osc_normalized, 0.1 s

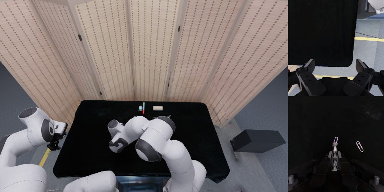R 364 182 25, 3 0 -100, -12 -99 0, 10. L 251 497 338, -2 2 -100, -100 0 2, 85. Camera -70 -21 1140, 65 -2 -76, -3 -100 0

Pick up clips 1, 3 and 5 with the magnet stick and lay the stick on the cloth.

[0.004, -0.002, -0.001, 0.000, 0.000, 0.000, 1.00, 0.000, 0.000, 0.000, 0.000, 0.000, 0.000, -1.00]
